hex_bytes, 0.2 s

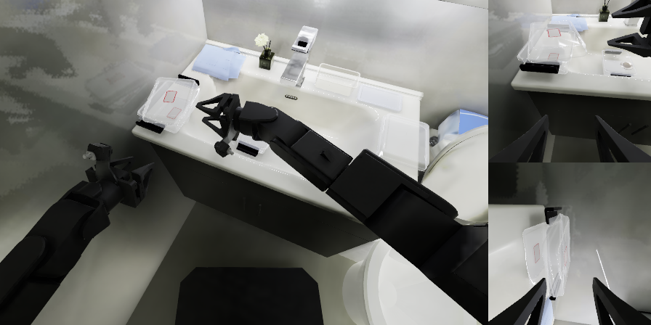R -100 409 381, -94 13 33, -13 -99 2, 48. L -235 432 245, 28 41 87, 95 1 -31, 49. Base. Camera 510, 0 86 50, 100 0 0

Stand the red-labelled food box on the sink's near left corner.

done
